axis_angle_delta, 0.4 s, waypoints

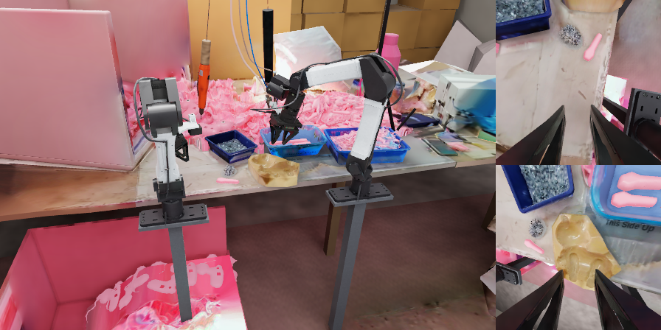R 210 -80 130, 11 27 -96, 17 -95 -25, 43. L 194 257 114, 6 -41 -91, -98 -20 2, 36. Camera -950 274 727, 85 -18 -50, -20 -98 0

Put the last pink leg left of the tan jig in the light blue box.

right position: -3.2 12.4 -4.6; rotation: -0.32 0.00 0.95 50.2; gripper: 4.4
left position: -0.1 7.0 2.8; rotation: -0.58 -0.27 0.77 24.5; gripper: 3.6
